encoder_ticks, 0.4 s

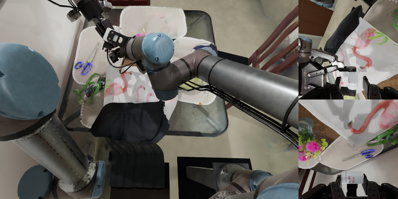R joints 121 -75 109 -172 -80 -8, 504 148 265, 54 54 -64, -71 71 -1, 44. L joints -85 -114 -70 -123 64 60, 516 161 281, -50 -50 -71, 51 49 -71, 46. Camera 74 5 760, 39 1 -92, 3 -100 0
3429,1192,3284,90,1143,1953,44,1080,756,1246,644,2771,2734,46

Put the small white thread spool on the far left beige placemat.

3429,1192,3284,90,1143,1953,4,1066,774,1184,693,2763,2720,46
